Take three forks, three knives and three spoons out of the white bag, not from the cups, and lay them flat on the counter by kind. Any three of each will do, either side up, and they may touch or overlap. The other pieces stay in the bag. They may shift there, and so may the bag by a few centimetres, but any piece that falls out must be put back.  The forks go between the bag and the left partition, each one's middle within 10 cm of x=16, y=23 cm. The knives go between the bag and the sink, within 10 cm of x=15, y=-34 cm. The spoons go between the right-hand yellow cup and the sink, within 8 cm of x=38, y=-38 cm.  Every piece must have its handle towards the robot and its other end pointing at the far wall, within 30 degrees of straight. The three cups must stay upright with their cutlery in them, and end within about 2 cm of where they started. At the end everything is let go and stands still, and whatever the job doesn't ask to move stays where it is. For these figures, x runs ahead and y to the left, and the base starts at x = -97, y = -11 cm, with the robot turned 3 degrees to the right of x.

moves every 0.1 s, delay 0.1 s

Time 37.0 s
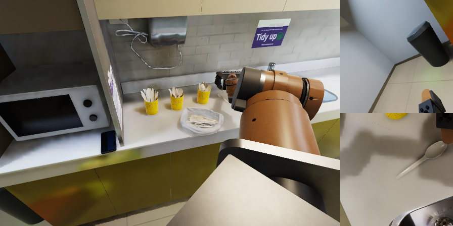C538 R603656524485599492419483444038e611598400 L318734239417541538545508589151e365636173 E455538

R512493478502498498500e531484483
R512493474501498498500e532479482
R511492471501497499500e532475481
R510492468500497499500e530471481
R509492466499497499500e527467482
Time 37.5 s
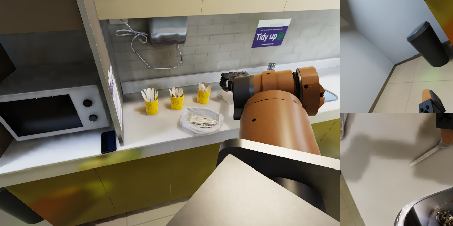C538 R608652511486599495421486440038e627588391 L318734239417541539545508589151e365636173 E455538

R508491465e524465483
R507490464498498500500e521463484
R505491465497498500500e517463486
R504491467498499500500e512465488
R502491470498499501500e509467490
